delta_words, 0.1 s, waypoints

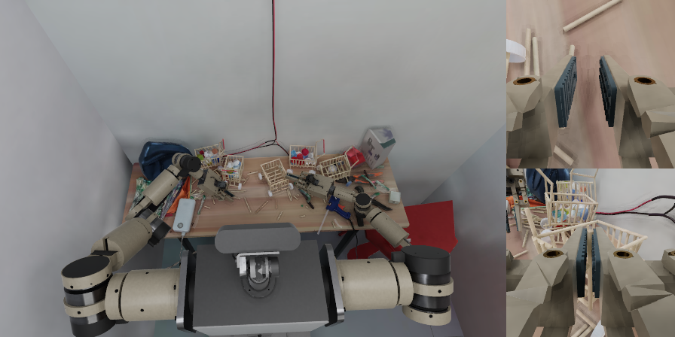R 137 1133 657, -84 24 49, 49 -7 87, 4. L -120 1229 608, 57 82 -10, -18 0 -98, 17. Camera 1267, -1 85 52, 100 2 0

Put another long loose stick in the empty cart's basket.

R up 1 tipaway 0 close 2 L left 1 down 2 away 3 tipaway 0 open 1
